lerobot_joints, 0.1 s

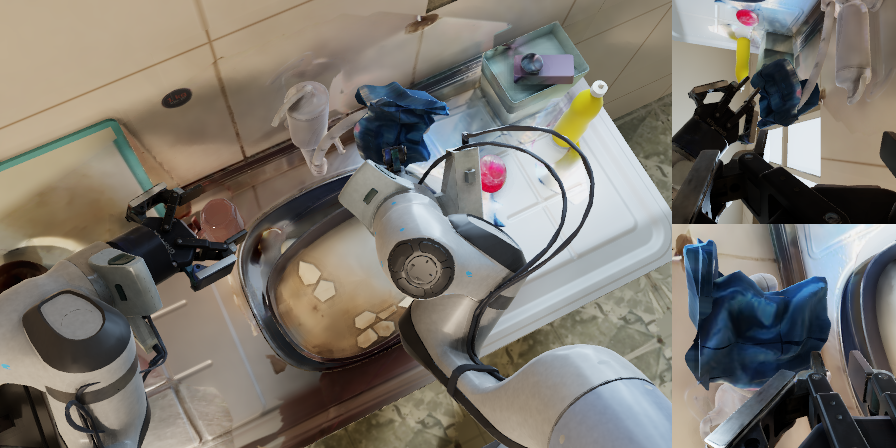R joints -18 -25 23 -157 -35 165 -36, 495 -223 311, 55 -27 -79, -77 20 -61, 26. L joints -9 -13 5 -136 -75 123 112, 518 32 415, 28 -84 -47, 95 32 -1, 85. Camera 182 28 1303, 27 -13 -95, -44 -90 0
{"right_j1.pos": -18.2, "right_j2.pos": -24.8, "right_j3.pos": 22.9, "right_j4.pos": -157.0, "right_j5.pos": -34.8, "right_j6.pos": 164.5, "right_j7.pos": -36.4, "right_grip.pos": 30, "left_j1.pos": -8.5, "left_j2.pos": -13.4, "left_j3.pos": 4.5, "left_j4.pos": -136.3, "left_j5.pos": -74.9, "left_j6.pos": 122.8, "left_j7.pos": 112.2, "left_grip.pos": 97}

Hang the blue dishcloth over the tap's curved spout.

{"right_j1.pos": -11.1, "right_j2.pos": -33.3, "right_j3.pos": 19.9, "right_j4.pos": -162.1, "right_j5.pos": -29.8, "right_j6.pos": 160.2, "right_j7.pos": -39.1, "right_grip.pos": 40, "left_j1.pos": -8.5, "left_j2.pos": -13.4, "left_j3.pos": 4.5, "left_j4.pos": -136.3, "left_j5.pos": -74.9, "left_j6.pos": 122.8, "left_j7.pos": 112.2, "left_grip.pos": 96}
